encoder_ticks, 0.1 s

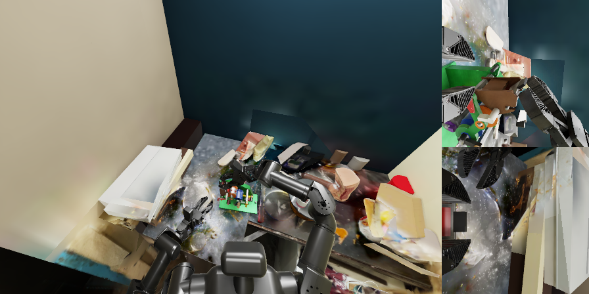R joints -114 -33 104 -89 -88 32 30, 532 67 261, 15 77 -63, 98 -19 0, 49. L joints 16 43 7 -143 50 31 -1, 455 148 184, 82 -56 -14, -55 -83 6, 34. Camera -75 76 1192, 70 -1 -71, -2 -100 0
750,1674,3226,1033,1045,2410,2390,49,2234,2533,2133,417,2616,2404,2039,34

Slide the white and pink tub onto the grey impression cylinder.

736,1653,3225,1022,1045,2416,2402,54,2234,2533,2133,417,2616,2404,2039,34
